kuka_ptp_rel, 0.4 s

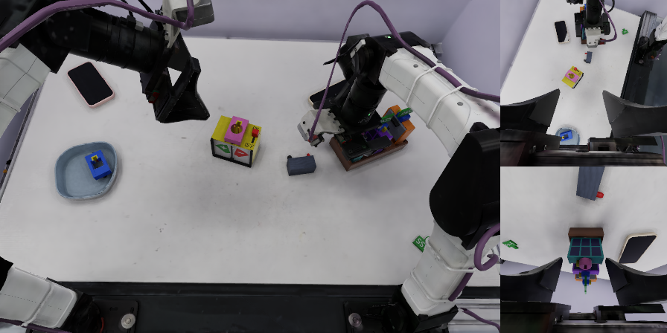R joints 14 115 98 -76 0 -98, 374 -248 97, -4 0 -100, 92 38 -4, 95. L joints -20 95 106 -62 43 35, 326 78 305, 21 -79 -58, -96 -29 5, 95. Camera -2 8 698, 44 -3 -90, 0 -100 3

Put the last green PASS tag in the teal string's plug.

R: PTP_REL {A1 -2.98, A2 -3.97, A3 9.03, A4 -10.81, A5 -0.31, A6 27.36}
R: GRIP(81.5)
